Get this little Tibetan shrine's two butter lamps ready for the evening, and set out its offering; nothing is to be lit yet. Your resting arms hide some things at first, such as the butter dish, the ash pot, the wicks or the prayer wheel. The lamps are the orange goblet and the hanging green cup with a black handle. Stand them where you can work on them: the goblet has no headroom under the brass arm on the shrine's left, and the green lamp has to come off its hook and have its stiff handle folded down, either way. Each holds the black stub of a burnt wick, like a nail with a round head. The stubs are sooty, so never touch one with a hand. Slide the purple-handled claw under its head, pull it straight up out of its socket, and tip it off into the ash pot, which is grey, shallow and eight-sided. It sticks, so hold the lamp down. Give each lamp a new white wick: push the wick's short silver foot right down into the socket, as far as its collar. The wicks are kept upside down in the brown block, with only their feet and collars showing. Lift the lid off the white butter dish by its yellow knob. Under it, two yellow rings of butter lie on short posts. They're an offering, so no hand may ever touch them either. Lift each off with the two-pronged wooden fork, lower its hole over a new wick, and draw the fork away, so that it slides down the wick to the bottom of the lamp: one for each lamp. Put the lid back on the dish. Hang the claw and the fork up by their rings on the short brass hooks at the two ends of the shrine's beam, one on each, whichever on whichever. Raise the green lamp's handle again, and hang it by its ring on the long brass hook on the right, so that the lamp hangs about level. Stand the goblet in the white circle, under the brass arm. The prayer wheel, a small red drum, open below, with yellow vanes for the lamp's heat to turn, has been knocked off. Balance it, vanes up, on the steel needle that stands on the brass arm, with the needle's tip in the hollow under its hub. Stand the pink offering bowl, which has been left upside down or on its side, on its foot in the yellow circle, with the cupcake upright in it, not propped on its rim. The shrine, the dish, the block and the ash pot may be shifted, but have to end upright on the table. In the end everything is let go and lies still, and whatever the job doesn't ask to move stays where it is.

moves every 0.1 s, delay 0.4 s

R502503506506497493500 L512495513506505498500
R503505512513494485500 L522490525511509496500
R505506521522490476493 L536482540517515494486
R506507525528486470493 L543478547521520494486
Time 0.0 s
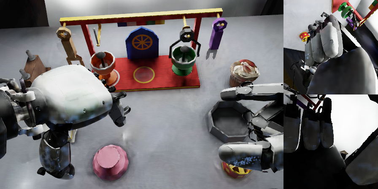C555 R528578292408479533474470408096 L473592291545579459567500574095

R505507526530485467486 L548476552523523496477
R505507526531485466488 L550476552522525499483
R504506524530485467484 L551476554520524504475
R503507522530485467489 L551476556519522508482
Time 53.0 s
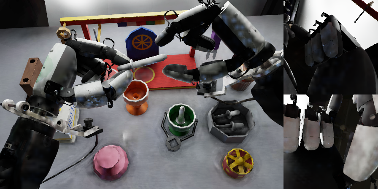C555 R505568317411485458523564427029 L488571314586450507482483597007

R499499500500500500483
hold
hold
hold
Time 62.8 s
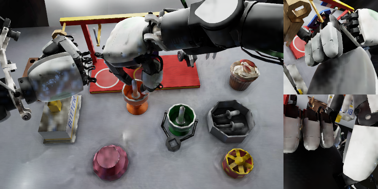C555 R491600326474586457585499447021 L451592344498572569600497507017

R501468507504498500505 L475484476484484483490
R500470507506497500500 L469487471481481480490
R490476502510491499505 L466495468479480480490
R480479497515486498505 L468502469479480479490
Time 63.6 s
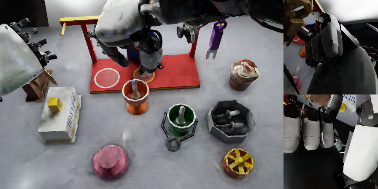C555 R490586328478590463588502453025 L435584329514592535578468553017

R429516476512482496510 L478530474479480479490
R433525477503490496509 L478533474479480480490
R451530484499495497507 L478537473479480481490
R466529487498498497506 L482540471478481481490
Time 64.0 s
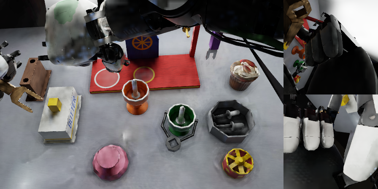C555 R470582325494600495599506489030 L424591319538591515546468583017

R482520491498500498505 L489534472483486486490
R494511498500500499505 L494526476488490491490
R499503501500500500505 L499515485493495495490
R500500502500500500505 L500507493497498499490
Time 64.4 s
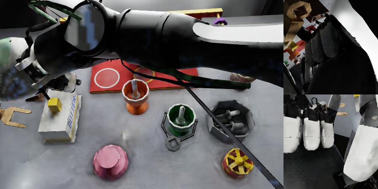C555 R448591319498600501600502502034 L417602310563578505511485598017

R501499502 L499502498
hold
hold
hold
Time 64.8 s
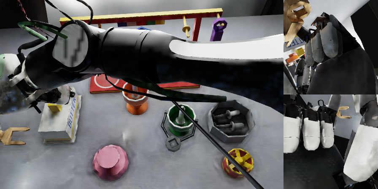C555 R446595317500600500600500503035 L415611302571570502498499600017

R501506500
R502513499
R502518498
R503522498
R501518498
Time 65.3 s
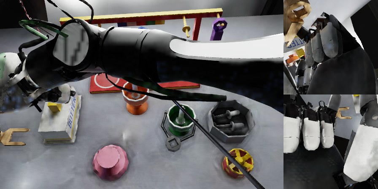C555 R446595318500600500600500503035 L415611302571570502497499600017

R500512498
R499506499500501500462
R499503500500501500462
R500502500500500500479
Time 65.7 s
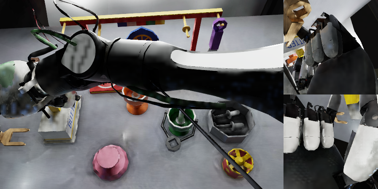C555 R447601318500600501600500503035 L415611302571570502497499600017

R500501500500500500486
R500501500500500500486
R500500500500500500486
R500496500
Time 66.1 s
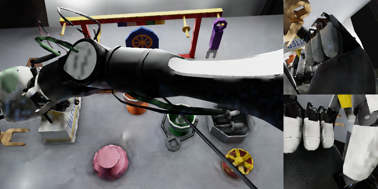C555 R447603318500600500600500502018 L415611302571570502497499600017

R500491500
R500483500
R499474500
R499467502
R501466504
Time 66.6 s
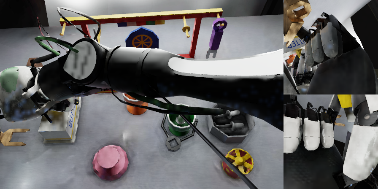C555 R447603317500600500600500502018 L415611302571570502497499600017

R516467504502498501490
R530469503502497501490
R550470504501496500490
R563470505501496500490
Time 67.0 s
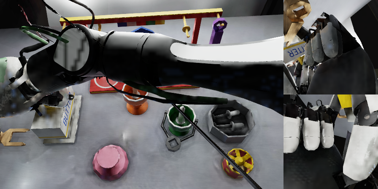C555 R446594316501600498600499502018 L415611302571570502497499600017

R572473506501496501490
R575477506500496501490
R577484503499496500490
R577487502500496500490
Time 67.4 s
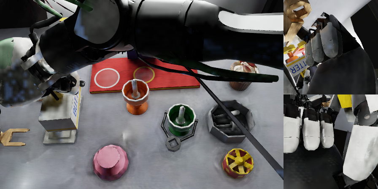C555 R460583314501600500599500510018 L415611302571570502497499600017

R577492500499496500490
R577495499499496500490
R577498499499496499490
R577501498499496499490
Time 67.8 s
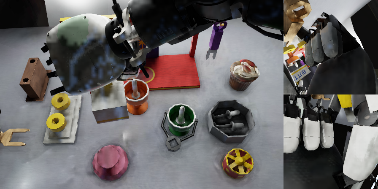C555 R482577314500600501598500519018 L415611302571570502497499600017

R576504496499496500490
R576506495498497500490
R573508495498498499490
R569508494499498499490
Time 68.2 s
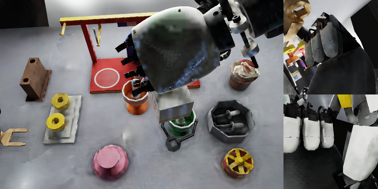C555 R508575313500600501596500528018 L415611302571570502497499600017

R550505493
R533501493498501500490
R516499496
R505498497
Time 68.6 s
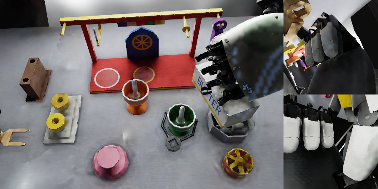C555 R534577311500600501593500536018 L415611302571570502497499600017

R501499499
hold
hold
L505506511
